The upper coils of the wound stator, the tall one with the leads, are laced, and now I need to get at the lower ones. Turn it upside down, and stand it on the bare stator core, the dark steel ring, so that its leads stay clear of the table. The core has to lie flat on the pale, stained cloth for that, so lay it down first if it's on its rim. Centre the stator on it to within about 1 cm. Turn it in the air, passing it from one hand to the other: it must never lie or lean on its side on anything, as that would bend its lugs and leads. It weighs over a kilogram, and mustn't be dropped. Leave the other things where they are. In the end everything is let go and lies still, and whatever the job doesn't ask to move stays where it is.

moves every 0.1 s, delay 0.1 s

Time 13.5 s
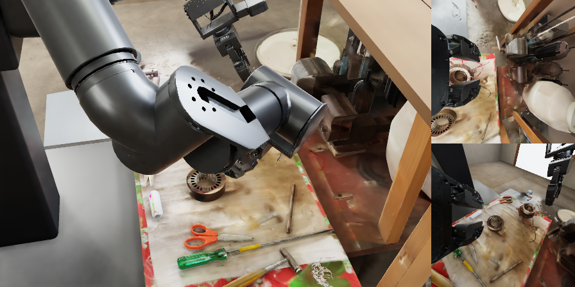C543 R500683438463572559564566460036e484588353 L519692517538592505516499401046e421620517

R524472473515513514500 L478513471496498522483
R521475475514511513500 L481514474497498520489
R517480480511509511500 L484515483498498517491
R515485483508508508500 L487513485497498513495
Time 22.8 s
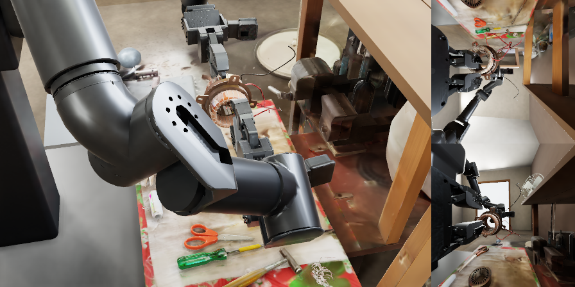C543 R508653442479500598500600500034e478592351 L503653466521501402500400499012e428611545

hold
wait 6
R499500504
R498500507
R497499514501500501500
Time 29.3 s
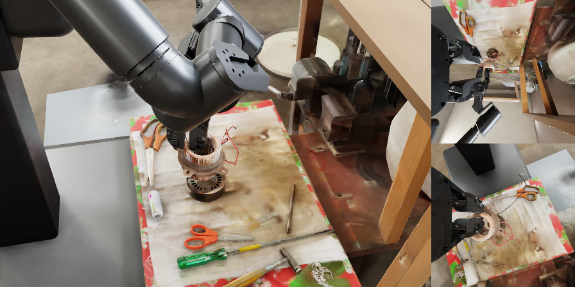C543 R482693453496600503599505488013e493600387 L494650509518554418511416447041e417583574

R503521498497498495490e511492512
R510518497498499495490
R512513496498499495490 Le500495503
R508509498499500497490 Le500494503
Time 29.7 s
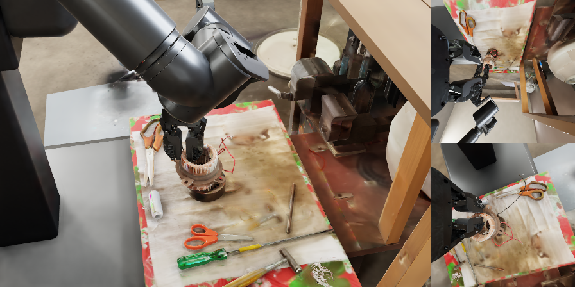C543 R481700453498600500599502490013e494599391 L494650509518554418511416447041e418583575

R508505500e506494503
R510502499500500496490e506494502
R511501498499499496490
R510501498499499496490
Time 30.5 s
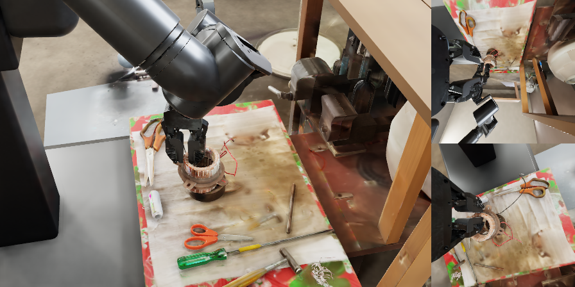C543 R482702453499600500599501490013e496598392 L494650509518554418511416447041e418582575

R502500500
hold
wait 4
R501501503
R502502505
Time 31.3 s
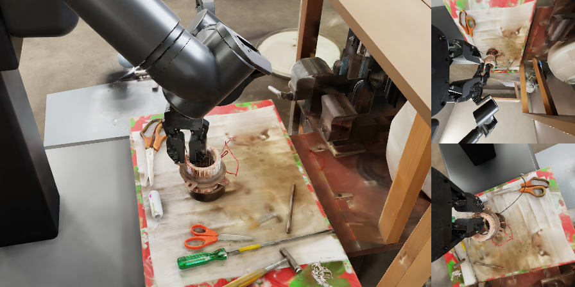C543 R483702453500600500600500490013e496598392 L494650509518554418511416447041e418582575

R503503505
R503503504
R503503505e506495509
R503503505e507494509
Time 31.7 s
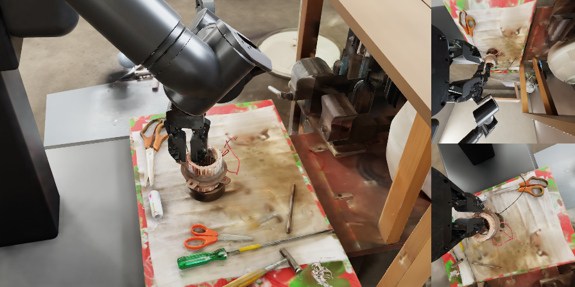C543 R483703455499600500600501490013e496598394 L494650509518554418511416447041e418582575

R505503504
R505504504
R502503504
R501502502
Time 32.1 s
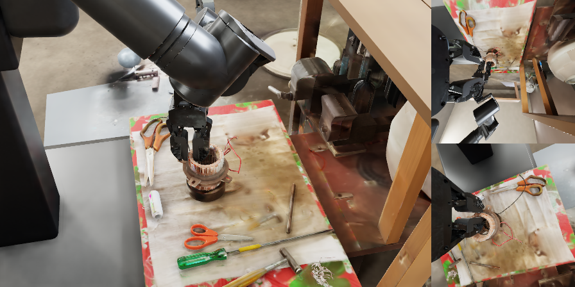C543 R484703457500600500600500490013e497597397 L494650509518554418511416447041e418582575

R501503500
R501503500
R500503500
R500503500
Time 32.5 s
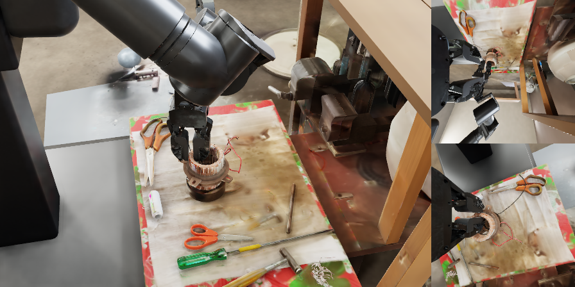C543 R484704457500600500600500490013e497597397 L494650509518554418511416447041e418582575

R500504500
R499504500
R500500500
R500500500
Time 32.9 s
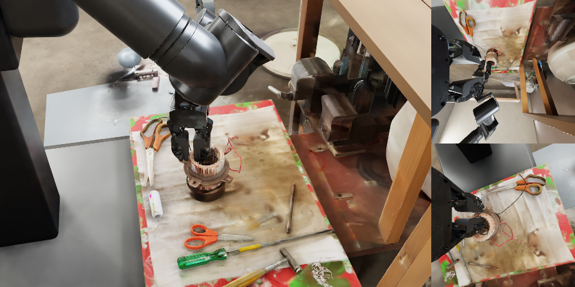C543 R485705458500600500600500490013e497597398 L494650509518554418511416447041e418582575

hold
hold
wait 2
R501501500500500500522
R500501500500500500522
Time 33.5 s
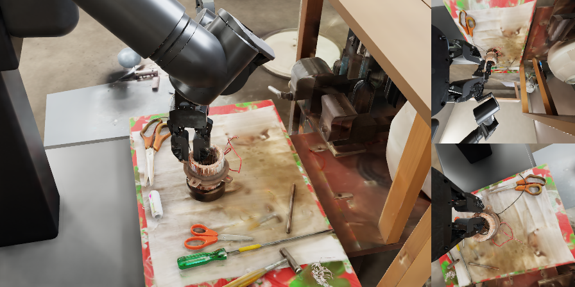C543 R485705458500600500600500490015e497597398 L494650509518554418511416447041e418582575

R500500499500500500518
R499501497500500500508
R499501498
R498501499
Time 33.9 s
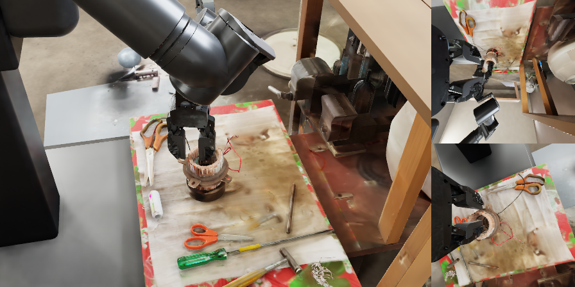C543 R485704458500600500600500490033e497597398 L494650509518554418511416447041e418582575

R498501499
hold
R499496500
R499491500
R501480499
R503471498
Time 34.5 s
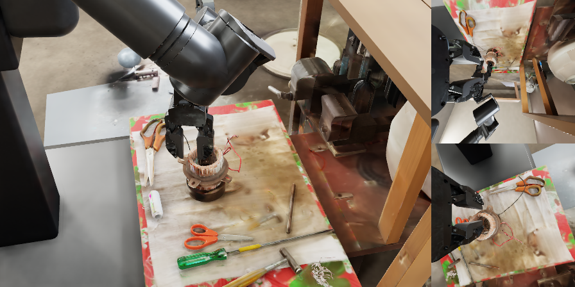C543 R484699457499600500600500490033e499595395 L494650509518554418511416447041e418582575

R508464492
R511461486e516478480
R514464480e517473477
R515469478
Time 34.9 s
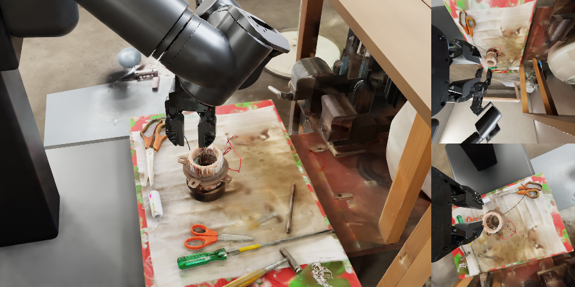C543 R487686451499600500599501490033e502590389 L494650509518554418511416447041e418582575

R510479482
R507486490
R504493496e506488496
R503497499e506491500
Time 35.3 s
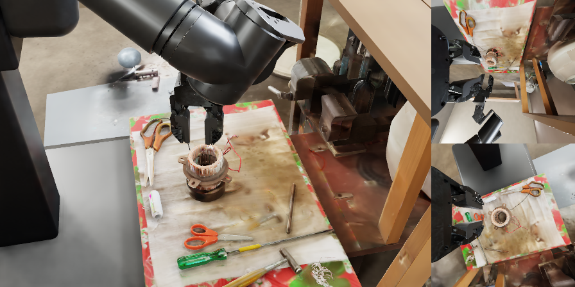C543 R490680446500600501599500490033e505584383 L494650509518554418511416447041e418582575

hold
hold
hold
hold
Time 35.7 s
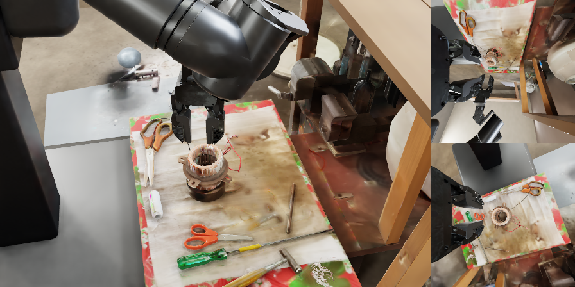C543 R490680446500600500600500490033e506583383 L494650509518554418511416447041e418582575

hold
hold
hold
hold
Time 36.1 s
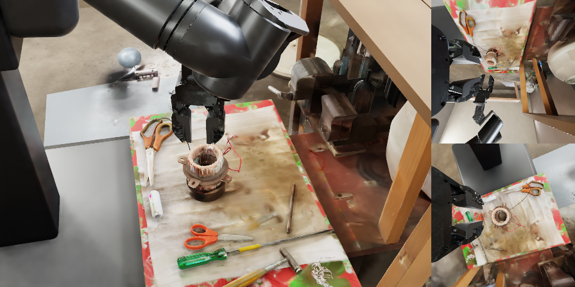C543 R490680446500600500600500490033e506583383 L494650509518554418511416447041e418582575

hold
hold
hold
hold
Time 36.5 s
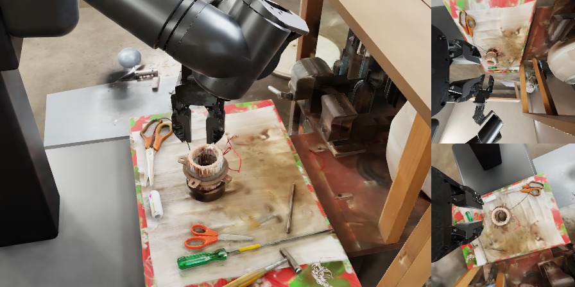C543 R490680446500600500600500490033e506583383 L494650509518554418511416447041e418582575

hold
hold
hold
hold
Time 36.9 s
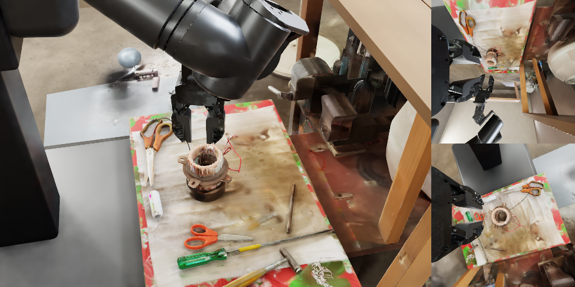C543 R490680446500600500600500490033e506583383 L494650509518554418511416447041e418582575

done
